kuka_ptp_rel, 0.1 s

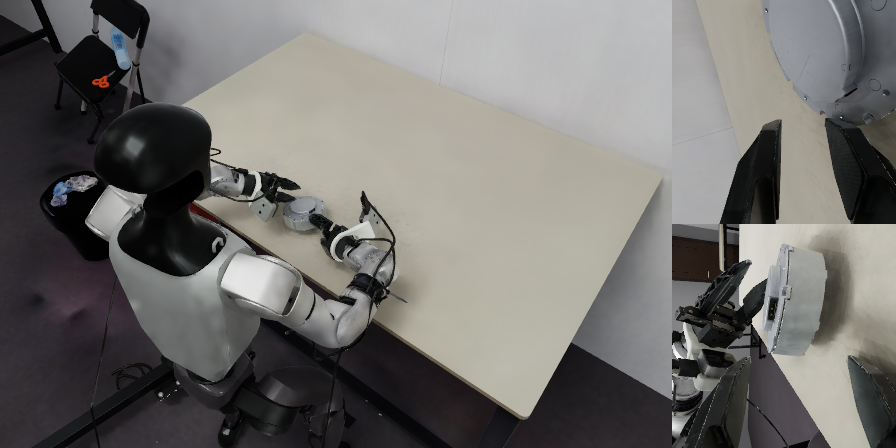R joints -23 -22 -4 19 87 72 2, 308 -44 43, 40 86 -33, 5 -37 -93, 64. L joints -36 43 -44 9 38 -9 -19, 374 60 49, 65 -57 -50, -37 34 -86, 26. Camera -327 -442 877, 59 33 -74, 48 -88 -1

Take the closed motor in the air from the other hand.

R: PTP_REL {A1 -1.42, A2 1.82, A3 0.05, A4 2.37, A5 0.19, A6 -0.83, A7 -1.76}
R: GRIP(64.4)
L: PTP_REL {A1 -0.11, A2 -0.01, A3 0.00, A4 0.25, A5 -0.04, A6 -0.17, A7 0.07}
L: GRIP(27.5)
